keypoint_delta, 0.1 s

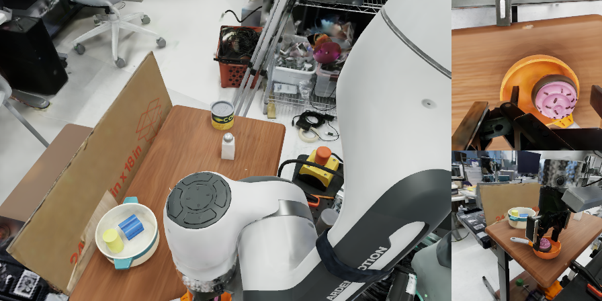R -28 641 184, 1 100 0, -34 0 -94, 76. Camera 683, 0 77 64, 100 0 0

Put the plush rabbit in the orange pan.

R500479501504501510496501488
